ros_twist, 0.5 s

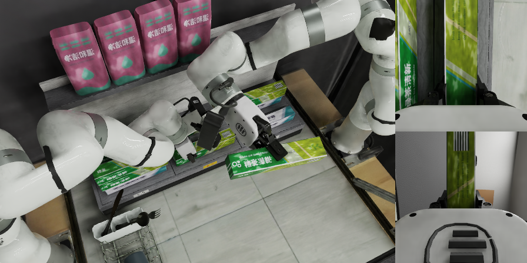R -96 -87 415, -95 -25 -19, -18 -3 98, 39. L 145 29 100, 0 -26 -96, -100 -3 1, 34. Camera -322 210 1070, 47 -21 -86, -40 -92 1

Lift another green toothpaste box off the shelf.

right_twist: {linear: {x: -0.007, y: 0.009, z: 0.004}, angular: {x: -0.02, y: 0.33, z: -0.10}}
right_gripper: {position: 0.026}
left_twist: {linear: {x: -0.016, y: -0.003, z: 0.020}, angular: {x: 0.00, y: 0.00, z: 0.00}}
left_gripper: {position: 0.026}
